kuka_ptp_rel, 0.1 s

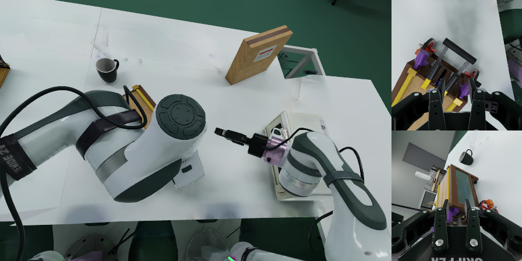R joints -15 -32 14 -157 96 116 -57, 443 -197 260, 44 85 -29, 27 -43 -86, 33. L joints -33 -12 -22 -113 0 107 56, 323 -21 299, 12 -1 -99, -95 30 -12, 40. Camera 150 11 868, 43 -18 -89, -2 -98 19

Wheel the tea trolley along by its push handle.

R: PTP_REL {A1 0.06, A2 -0.03, A3 -0.06, A4 0.00, A5 -0.01, A6 0.02, A7 0.05}
R: GRIP(33.1)
L: PTP_REL {A1 -0.03, A2 0.71, A3 -1.34, A4 0.03, A5 1.88, A6 0.05, A7 -5.54}
